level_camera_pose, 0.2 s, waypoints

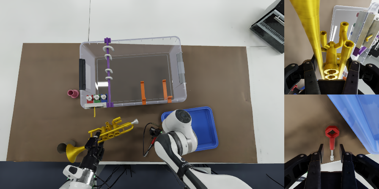R 93 852 -165, -25 87 -43, 86 0 -51, 36. L -210 721 -130, 13 65 75, -20 -72 66, 57. Camera 891, 1 99 13, 100 -1 0
R523713209475587457586500449036 L447680218513565575480428566057

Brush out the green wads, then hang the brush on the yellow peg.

R522716207475587457586500449036 L447680218513565575480428566016
